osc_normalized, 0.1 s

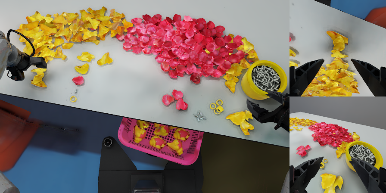R 359 -397 148, 75 33 -57, 38 -92 -4, 79. L 518 487 60, 20 2 -98, -11 99 0, 78. Camera 129 1 853, 32 1 -95, 1 -100 -1

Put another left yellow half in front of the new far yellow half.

[0.000, 0.000, 0.000, 0.000, 0.000, 0.000, -1.00, 0.002, -0.007, 0.001, 0.000, 0.000, 0.000, -1.00]
